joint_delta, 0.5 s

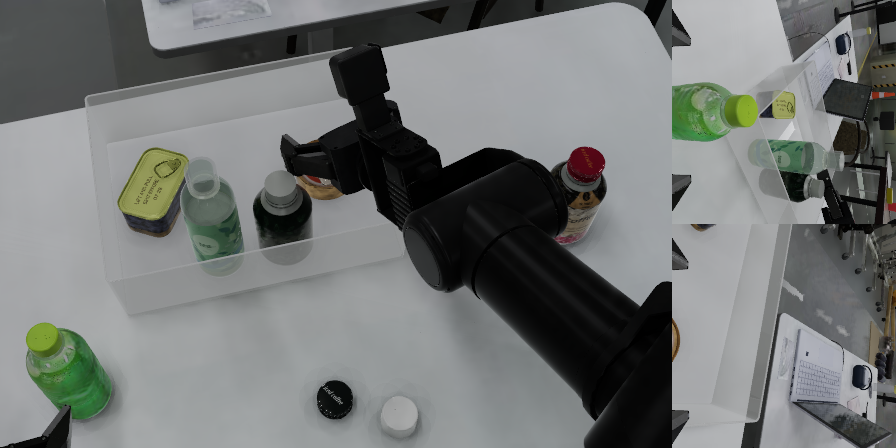R joints -55 -1 50 -20 -43 9 0, 736 -94 108, 83 23 -50, 27 -96 0, 98. L joints -22 71 -64 -105 61 -8 8, 478 252 131, 78 -46 -43, -51 -86 0, 91. Camera 157 35 867, 50 -12 -85, -24 -97 0

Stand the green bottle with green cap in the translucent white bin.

R537440505359479556453499 L491479501517496511497501
